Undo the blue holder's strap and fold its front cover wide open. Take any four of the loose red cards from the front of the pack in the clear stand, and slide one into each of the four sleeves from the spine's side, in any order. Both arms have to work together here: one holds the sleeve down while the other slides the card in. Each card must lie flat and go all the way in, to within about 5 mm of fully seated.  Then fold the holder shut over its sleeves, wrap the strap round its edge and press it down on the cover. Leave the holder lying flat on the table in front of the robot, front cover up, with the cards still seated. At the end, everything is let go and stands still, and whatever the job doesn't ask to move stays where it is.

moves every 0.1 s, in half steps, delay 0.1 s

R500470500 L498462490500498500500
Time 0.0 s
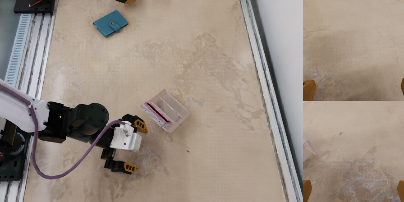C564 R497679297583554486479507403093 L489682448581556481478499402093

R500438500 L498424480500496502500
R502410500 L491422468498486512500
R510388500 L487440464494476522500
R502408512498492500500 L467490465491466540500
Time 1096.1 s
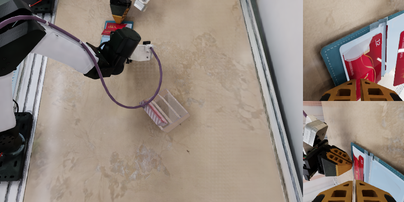C564 R480678393509546588492589454000 L469688416484575436480434427000

R500500504 L475572546536504509500
R498500504 L475572546536504509500
R498502504 L477570546536504509500
R498502504 L479570546536504509500
R498502504 L479570546536504509500
R498502504 L477572546536504509500
R498502504 L475572546536504509500
R498502504 L475572546536504509500
R498502504 L477572546536504509500
L479570546536504509500
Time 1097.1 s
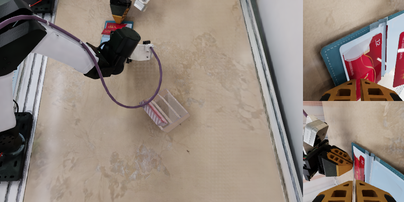C564 R480677394509546588492589455000 L469688416484575436480434427000

L479570546536504509500
L477572546536504509500
L475572546536504509500
L475572546536504509500
R498506500502500498500 L479570546536504509500
R496510500504498498500 L479570546536504509500
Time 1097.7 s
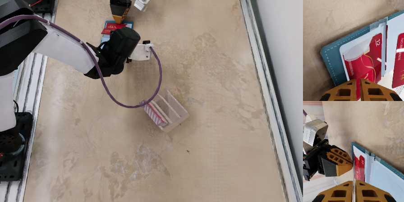C564 R480678394509545589493589455000 L469688416484575436480434427000

R494514500 L477572546536504509500
R494514500504496498500 L475572546536504509500
R496510500 L475572546536504509500
R496508500504496498500 L479570546536504509500
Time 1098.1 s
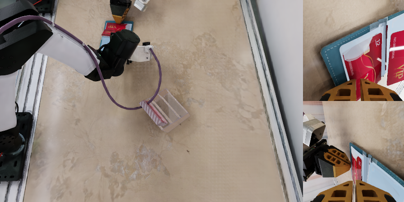C564 R480680395509544589494590456000 L469688416484575436480434427000

R496508500504496498500 L479570546536504509500
R496508500504496498500 L477572546536504509500
R496506498 L475572546536504509500
R496504496 L475572546536504509500
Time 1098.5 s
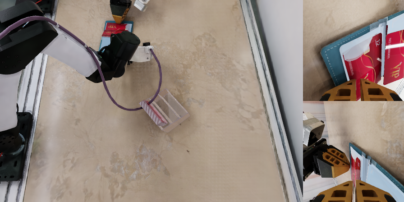C564 R480681395509543590495591458000 L469688416484575436480434427000

R498500496 L479570546536504509500
R500498498500500498500 L479570546536504509500
L477572546536504509500
L475572546536504509500
L475572546536504509500
L479570546536504509500
L479570546536504509500
L477572546536504509500
L475572546536504509500
L475572546536504509500
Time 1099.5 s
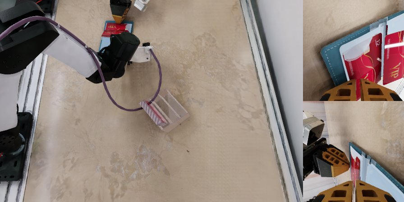C564 R480681395508542590495591458000 L469688416484575436480434427000

R502496498 L479570546536504509500
R502496498 L479570546536504509500
R502496498 L477570546536504509500
R502496498 L475572546536504509500
R502496500 L475572546536504509500
R502496500 L477570546536504509500
R504496500 L479570546536504509500
R504494500 L479570546536504509500
R502494500 L477572546536504509500
R502496500 L475572546536504509500
R504496500 L475572546536504509500
R504496500 L477572546536504509500
R504494500 L479570546536504509500
R504496500 L479570546536504509500
R502496500 L477572546536504509500
R504496500 L475572546536504509500
R504496500 L475572546536504509500
R504496504 L477570546536504509500
R504498506502498498500 L479570546536504509500
R504498508 L479570546536504509500
R502500510 L477572546536504509500
R502500510 L475572546536504509500
R502500510 L475572546536504509500
R502504506 L477570546536504509500
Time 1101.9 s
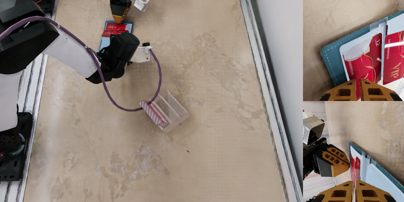C564 R480681395508542590496591458000 L469688416484575436480434427000

R502506502498500502500 L479570546536506509500
R502506502 L479570546536504509500
R502508504 L475572546536504509500
R502508504 L475572546536504509500
R502506504 L475572546536504509500
R502508502 L479570546536504509500
R502508502 L479570546536504509500
R502506502 L477572546536504509500
R502508504 L475572546536504509500
R502508504 L475572546536504509500
R502506502 L477570546536504509500
R502506502 L479570546536504509500
R502508504 L479570546536504509500
R502506504 L477572546536504509500
R502508502 L475572546536504509500
R502508502 L475572546536504509500
R502508502 L477570546536504509500
R502506502 L479570546536504509500
R502506504 L479570546536504509500
R502506502 L477572546536504509500
R502506502 L475572546536504509500
R502506504 L475572546536504509500
R502506504 L477572546536504509500
R502506502 L479570546536504509500
R502506502 L479570546536504509500
R502506504 L477572546536504509500
R502508504 L475572546536504509500
R502508504 L475572546536504509500
R502508506 L477570546536504509500
R502510506 L479570546536504509500
R504508506 L479570546536504509500
R504508506 L477572546536504509500
R504506506 L475572546536504509500
R504504506 L475572546536504509500
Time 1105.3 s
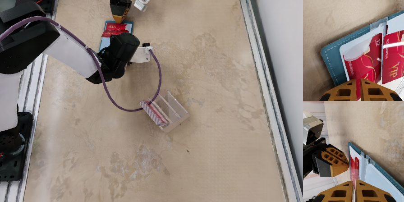C564 R480681395508542590496591458000 L469688416484575436480434427000

R504504506 L479570546536504509500
R504504506 L479570546536504509500
R504504506 L477572546536504509500
R504504506 L475572546536504509500
R504504506 L475572546536504509500
R502502506 L479570546536504509500
R502502502 L479570546536504509500
L477570546536504509500
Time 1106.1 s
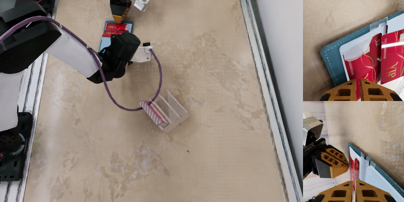C564 R480682396508542590496591458000 L469688416484575436480434427000

L475572546536504509500
L475572546536504509500
L477570546536504509500
L479570546536504509500
L479570546536504509500
L477572546536504509500
L475572546536504509500
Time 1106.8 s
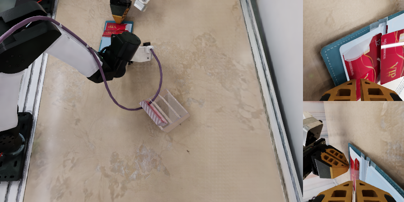C564 R480682396508542590496591458000 L469688416484575436480434427000

L475572546536504509500
R500504500 L477570546536504509500
R500504500 L479570546536504509500
R500504500 L479570546536504509500
R500506500 L477572546536504509500
R500508498 L475572546536504509500
R500508498 L475572546536504509500
R500508498 L477570546536504509500
R498508498 L479570546536504509500
R500508498 L479570546536504509500
R498506498 L477572546536504509500
R498508498 L475572546536504509500
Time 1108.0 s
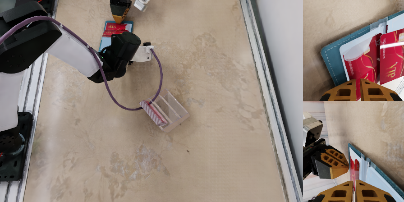C564 R480682396508542590496591458000 L469688416484575436480434427000

R498506498 L475572546536504509500
R498508498 L477570546536504509500
R498508498 L479570546536504509500
R498508498 L479570546536504509500
R498506498 L477572546536504509500
R498506498 L475572546536504509500
R498506498 L475572546536504509500
R498506498 L477572546536504509500
R498506498 L479570546536504509500
R498506498 L479570546536504509500
R498506498 L477572546536504509500
R496506498 L475572546536504509500
R496506498 L475572546536504509500
R496506498 L477572546536504509500
R496506498 L479570546536504509500
R496506498 L479570546536504509500
R496504498 L477572546536504509500
R496504498 L475572546536504509500
R496504498 L475572546536504509500
R496504498 L479570546536504509500
R496504498 L479570546536504509500
R494504498 L477570546536504509500
R494504500 L475572546536504509500
R492504500 L475572546536504509500
R494504500 L477570546536504509500
R494504500 L479570546536504509500
R494504500 L479570546536504509500
R494504500 L477572546536504509500
R494504500 L475572546536504509500
R494504498 L475572546536504509500
R496504496 L477570546536504509500
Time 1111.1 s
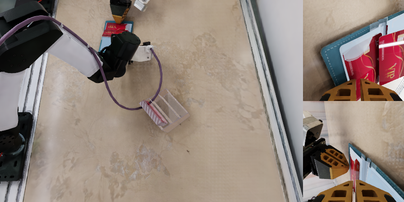C564 R480682397508542591496591459000 L469688416484575436480434427000

R496504496 L479570546536504509500
R496504496 L479570546536504509500
R496504496 L477572546536504509500
R498504496 L475572546536504509500
R498504496 L475572546536504509500
R496504496 L477570546536504509500
R498504496 L479570546536504509500
R498504496 L479570546536504509500
R498504496 L477572546536504509500
R498504496 L475572546536504509500
R498504496 L475572546536504509500
R498504496 L477570546536504509500
R498504498 L479570546536504509500
R498504498 L479570546536504509500
R498502498 L477572546536504509500
R498504498 L475572546536504509500
R498504498 L475572546536504509500
R498502498 L477572546536504509500
R498502500 L479570546536504509500
R500502502500500500500 L479570546536504509500
L477572546536504509500
R500502504 L475572546536504509500
R502502506500498498500 L475572546536504509500
R502500508 L477570546536504509500
R502500508 L479570546536504509500
R502500508 L479570546536504509500
R502500508 L477572546536504509500
R502500508 L475572546536504509500
R502500508 L475572546536504509500
R504500506 L477570546536504509500
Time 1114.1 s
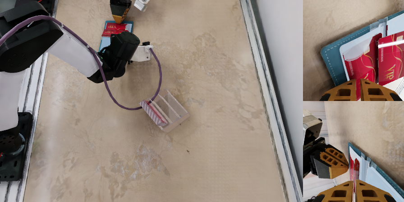C564 R480682397508541591497591459000 L469688416484575436480434427000

R504498504 L479570546536504509500
R504498502 L479570546536504509500
R504498502 L477572546536504509500
R504498502 L475572546536504509500
R504498502 L475572546536504509500
R504498502 L477570546536504509500
R504498502 L479570546536504509500
R504498502 L479570546536504509500
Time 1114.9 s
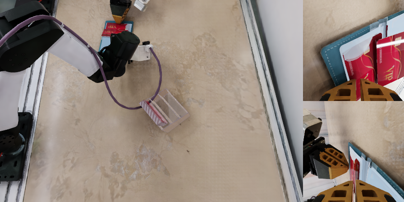C564 R480682397507541591497591459000 L469688416484575436480434427000

R504498500 L477572546536504509500
R504498500 L475572546536504509500
L475572546536504509500
L477572546536504509500
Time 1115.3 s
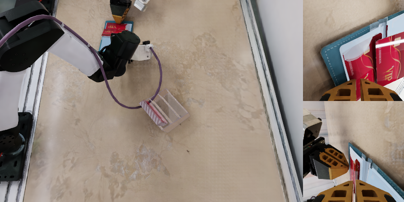C564 R480682398507542591497591459000 L469688416484575436480434427000

L479570546536504509500
L479570546536504509500
L477572546536504509500
L475572546536504509500
L475572546536504509500
L477570546536504509500
L479570546536504509500
R502498498 L479570546536504509500
R504498498 L477572546536504509500
R504496498 L475572546536504509500
R504498498 L475572546536504509500
R504496498 L477570546536504509500
R504496498 L477570546536504509500
R504496498 L479570546536504509500
R504496498 L477570546536504509500
R504496498 L477572546536504509500
R502498498 L475572546536504509500
R502496498 L477570546536504509500
L479570546536504509500
R502496498 L479570546536504509500
R502496498 L477572546536504509500
R502496498 L475572546536504509500
R502494498 L475572546536504509500
R504494498 L477570546536504509500
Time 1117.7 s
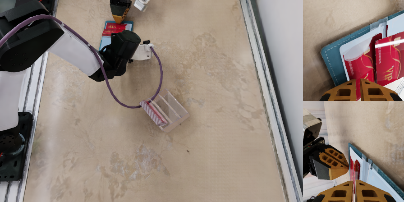C564 R480682398507542591498591458000 L469688416484575436480434427000

R502494498 L479570546536504509500
R502494498 L479570546536504509500
R504494498 L477572546536504509500
R502496498 L475572546536504509500
R502494498 L475572546536504509500
R502494498 L477570546536504509500
R502494498 L479570546536504509500
R502494498 L479570546536504509500
R502494498 L477572546536504509500
R502496498 L475572546536504509500
R502496498 L475572546536504509500
R502496498 L477570546536504509500
R504496498 L479570546536504509500
R502496498 L479570546536504509500
R502496498 L477572546536504509500
R504496498 L475572546536504509500
R502496498 L475572546536504509500
R502496498 L477570546536504509500
R504496498 L479570546536504509500
R504496498 L479570546536504509500
R502496498 L477572546536504509500
R502496498 L475572546536504509500
R504496498 L475572546536504509500
R502496498 L477570546536504509500
R502496498 L479570546536504509500
R502496498 L479570546536504509500
R502496498 L477572546536504509500
R502496498 L475572546536504509500
R502496498 L475572546536504509500
R502496498 L477570546536504509500
R502496498 L479570546536504509500
R502496498 L479570546536504509500
R502496498 L477572546536504509500
R502496498 L475572546536504509500
R502496498 L475572546536504509500
R504496496 L477570546536504509500
R504494498 L479570546536504509500
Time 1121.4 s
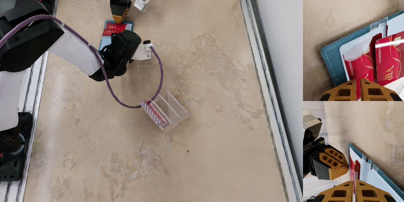C564 R480682398507542591497591458000 L469688416484575436480434427000

R502494498 L479570546536504509500
R502494500 L477572546536504509500
R502494500 L475572546536504509500
R500494500 L475572546536504509500
R502494500 L477570546536504509500
R500494500 L479570546536504509500
R500494500 L479570546536504509500
R500494500 L477572546536504509500
R500494502 L475572546536504509500
R500494500 L475572546536504509500
R500494502 L477570546536504509500
R500494502 L479570546536504509500
R500494502 L479570546536504509500
R500494502 L477572546536504509500
R500494502 L475572546536504509500
R500494500 L475572546536504509500
R500494502 L477572546536504509500
R500496502 L479570546536504509500
R500496500 L479570546536504509500
R500496502 L477572546536504509500
R500494502 L475572546536504509500
R500496502 L475572546536504509500
R500494502 L479570546536504509500
R500496502 L479570546536504509500
R500496502 L477572546536504509500
R500494502 L475572546536504509500
R498498502 L475572546536504509500
R496500502 L477570546536504509500
R496502504 L479570546536504509500
R496502504 L479570546536504509500
R496502506 L477572546536504509500
R496502508 L475572546536504509500
R496502508 L475572546536504509500
R496504510500502500500 L477570546536504509500
R496504512 L479570546536504509500
R496504514 L479570546536504509500
R500504512 L477572546536504509500
R500504512 L475572546536504509500
R500502512 L475572546536504509500
R500504510 L477570546536504509500
R500504510 L479570546536504509500
R498504512 L479570546536504509500
R500504512 L477572546536504509500
R500502512 L475572546536504509500
R500504510 L475572546536504509500
R500504512 L477570546536504509500
R500504512 L479570546536504509500
R500504510 L479570546536504509500
R498504512 L477572546536504509500
R498502512 L475572546536504509500
R500504510 L475572546536504509500
R500504512 L477570546536504509500
R500502512 L479570546536504509500
R500504512 L479570546536504509500
R500504512 L477572546536504509500
R500504512 L475572546536504509500
R500504512 L475572546536504509500
R498504512 L477570546536504509500
R500502510 L479570546536504509500
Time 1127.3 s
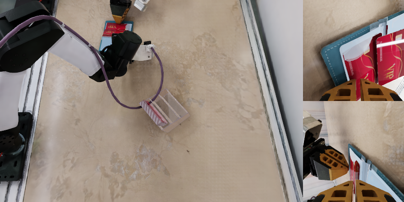C564 R481682398507542591497591458000 L469688416484575436480434427000

R500502508 L479570546536504509500
R498504506 L477572546536504509500
R498504506 L475572546536504509500
R498502508 L475572546536504509500
R498502510 L477570546536504509500
R498504512 L479570546536504509500
R498504512 L479570546536504509500
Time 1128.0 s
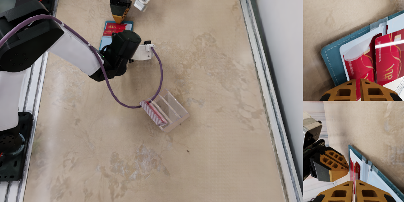C564 R481682398508542590496591458000 L469688416484575436480434427000

R500504514 L477572546536504509500
R500504514 L475572546536504509500
R500504514 L475572546536504509500
R498504512 L477570546536504509500
